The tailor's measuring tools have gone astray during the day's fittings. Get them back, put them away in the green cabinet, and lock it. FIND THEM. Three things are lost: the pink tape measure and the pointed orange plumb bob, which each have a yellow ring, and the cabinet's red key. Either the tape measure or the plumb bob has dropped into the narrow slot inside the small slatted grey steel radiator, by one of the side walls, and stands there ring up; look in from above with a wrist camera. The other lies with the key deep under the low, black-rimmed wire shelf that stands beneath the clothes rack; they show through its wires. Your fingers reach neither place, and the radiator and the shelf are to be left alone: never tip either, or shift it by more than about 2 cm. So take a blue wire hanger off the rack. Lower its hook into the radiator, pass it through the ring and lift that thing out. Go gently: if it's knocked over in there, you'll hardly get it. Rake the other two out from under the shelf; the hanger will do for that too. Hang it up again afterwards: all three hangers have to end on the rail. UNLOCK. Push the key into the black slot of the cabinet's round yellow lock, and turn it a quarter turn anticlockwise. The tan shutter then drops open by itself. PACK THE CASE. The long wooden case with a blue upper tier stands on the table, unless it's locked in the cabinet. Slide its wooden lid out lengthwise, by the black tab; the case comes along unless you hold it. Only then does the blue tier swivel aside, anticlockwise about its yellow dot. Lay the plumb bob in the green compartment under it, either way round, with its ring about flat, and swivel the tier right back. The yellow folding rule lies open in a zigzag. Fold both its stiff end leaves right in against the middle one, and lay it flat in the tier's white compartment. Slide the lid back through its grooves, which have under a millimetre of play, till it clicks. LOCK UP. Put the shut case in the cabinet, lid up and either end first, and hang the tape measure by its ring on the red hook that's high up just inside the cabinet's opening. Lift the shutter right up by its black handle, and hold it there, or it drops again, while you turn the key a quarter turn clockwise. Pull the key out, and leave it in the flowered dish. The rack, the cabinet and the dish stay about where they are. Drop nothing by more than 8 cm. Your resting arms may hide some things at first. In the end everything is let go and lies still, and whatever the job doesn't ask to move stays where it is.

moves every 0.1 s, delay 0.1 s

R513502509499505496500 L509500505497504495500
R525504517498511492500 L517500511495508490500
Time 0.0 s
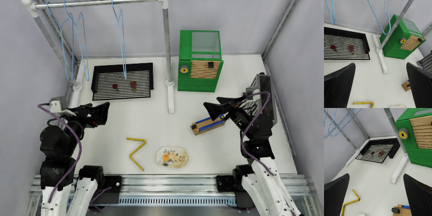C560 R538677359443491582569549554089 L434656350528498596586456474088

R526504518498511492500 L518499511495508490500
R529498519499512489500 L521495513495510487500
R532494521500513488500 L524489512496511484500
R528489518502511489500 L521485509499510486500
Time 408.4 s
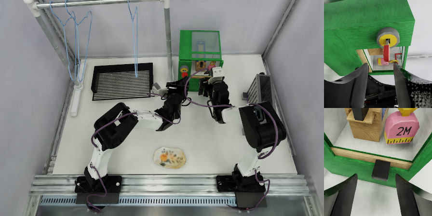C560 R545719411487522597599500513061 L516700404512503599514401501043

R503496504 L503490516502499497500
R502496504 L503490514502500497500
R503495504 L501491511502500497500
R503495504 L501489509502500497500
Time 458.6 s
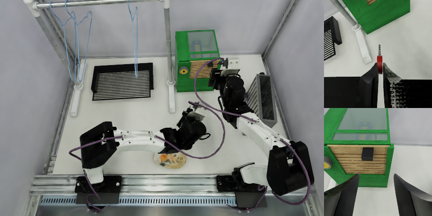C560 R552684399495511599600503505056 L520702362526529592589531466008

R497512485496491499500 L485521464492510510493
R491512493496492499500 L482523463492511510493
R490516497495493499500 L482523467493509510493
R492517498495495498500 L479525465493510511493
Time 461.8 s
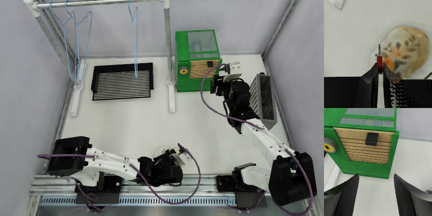C560 R552688394486516598599502514056 L498725324540559570553547430008

R500498500
R501498500
R501497500 L501509499
R500498500 L503516498
R501498500 L504517498
R501498501 L506519498
L507517499
L506515499
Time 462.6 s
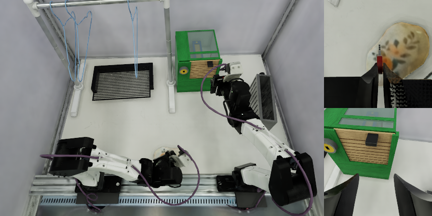C560 R552688394486515598599502514056 L497729324540560570552548430008

L506513500
L506512500
L505511500
L505512500
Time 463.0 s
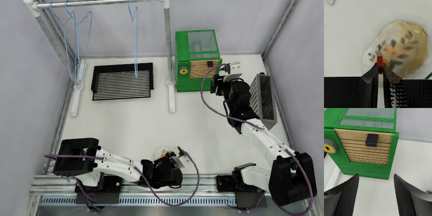C560 R552687394486515598599502514056 L497732324540559570553547430008

L504513500
L504512500
L503510500
L504507500
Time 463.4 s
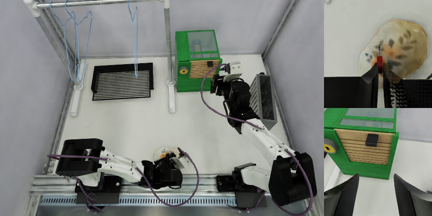C560 R552687394486515598599502514056 L498735324540559570553547429008

L504505500
L504505500
L503505501
L503505501
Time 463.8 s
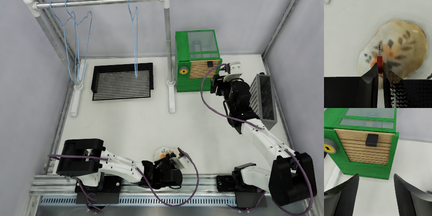C560 R552687394486515598599502514056 L498735323540559570553547429008

L502504501
L502501501
hold
hold
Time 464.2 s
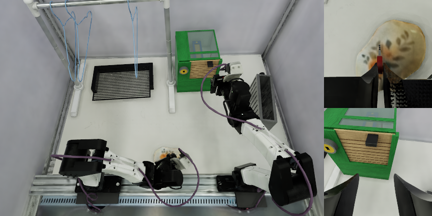C560 R552687394486515598599502514056 L498736323540559570553547429008

hold
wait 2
L499499501501500500514
hold
L499499501501500500509
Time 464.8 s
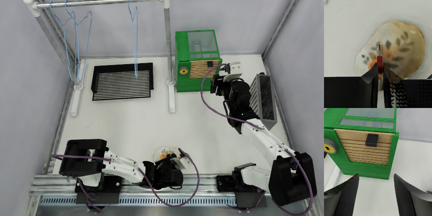C560 R552687394486515598599502514056 L499736323541559570553547429013

hold
L499500500501500501506
L499500500500500501508
L499500500500500501506
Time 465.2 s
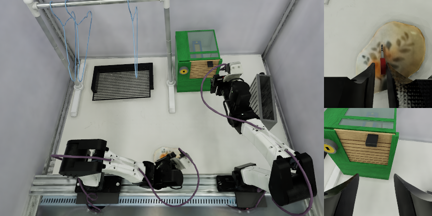C560 R552687394486515598599502514056 L499736324541559570554547430022

hold
L499492500
L499483500
L495472500
L494460501
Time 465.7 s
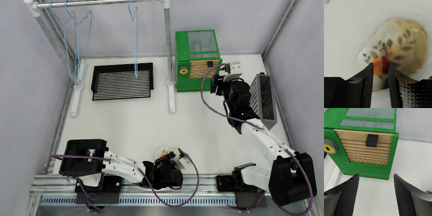C560 R552687394486515598599502514056 L497736324539560570552549430025

L488449502500500496508
L480446503500500497508
L471446504500500499512
L466448505500500501507
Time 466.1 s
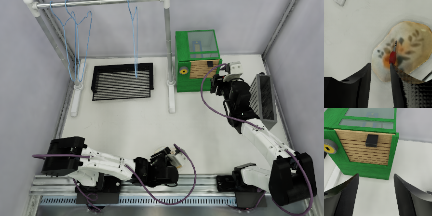C560 R552687394486515598599502514056 L494725324541558570554547430032

L465449505500500503510
L464450505500501504506
L473465504500501504505
L481480503499500504500
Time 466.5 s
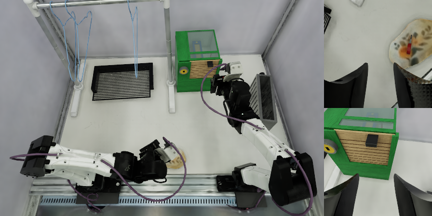C560 R552687394486515598599502514056 L485708325543557571555546430044

L489493502499500504500
L495497502499500504500
L499495502
L500494501
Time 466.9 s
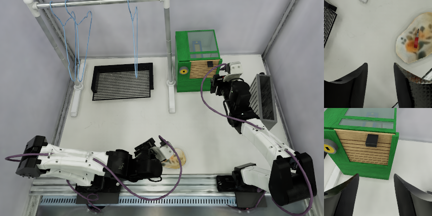C560 R552687394486515598599502514056 L481707325541558571553548430044

L502494501
L502497499
hold
L501502499
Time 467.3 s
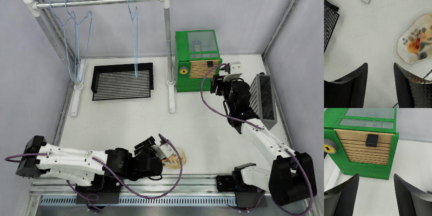C560 R552687394486515598599502514056 L481705326540558571553548431044

hold
hold
hold
hold
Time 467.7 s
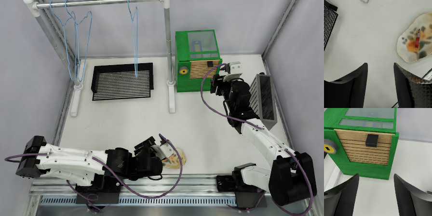C560 R552687394486515598599502514056 L481705326540559570553548430044

hold
hold
hold
hold
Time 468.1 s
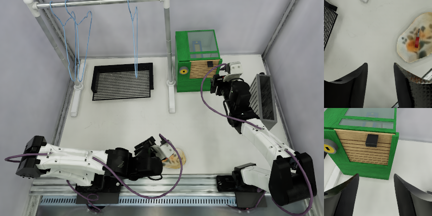C560 R552687394486515598599502514056 L481705326540559570552548430044

hold
hold
hold
hold
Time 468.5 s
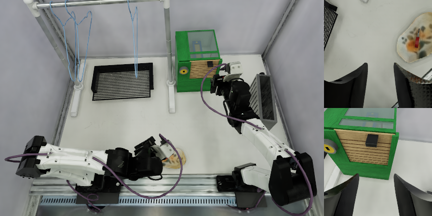C560 R552687394486515598599502514056 L481705326540559570552548430044

hold
hold
hold
hold
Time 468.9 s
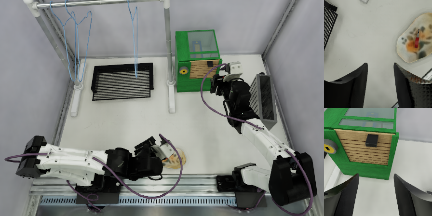C560 R552687394486515598599502514056 L481705326541559570553548430044

done
